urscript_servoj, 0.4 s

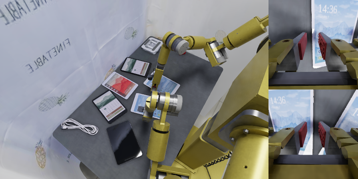R joints -59 100 -149 91 30 -100 -130, 400 -44 39, -2 27 -96, 33 -91 -26, 24. L joints -100 -101 153 -116 -2 115 -84, 351 96 39, 15 -23 -96, 31 -91 26, 23. Camera 187 444 876, 32 -44 -84, -82 -58 0
servoj([-1.0348, 1.7484, -2.6004, 1.5936, 0.5313, -1.7484, -2.2755]) # right
rq_move(182) # right
servoj([-1.7507, -1.7617, 2.6674, -2.0232, -0.0359, 2.0001, -1.4728]) # left
rq_move(184) # left

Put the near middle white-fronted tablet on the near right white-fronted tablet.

servoj([-1.0399, 1.7513, -2.6043, 1.5866, 0.5270, -1.7384, -2.2778]) # right
servoj([-1.7503, -1.7621, 2.6697, -2.0081, -0.0337, 1.9849, -1.4741]) # left
rq_move(181) # left
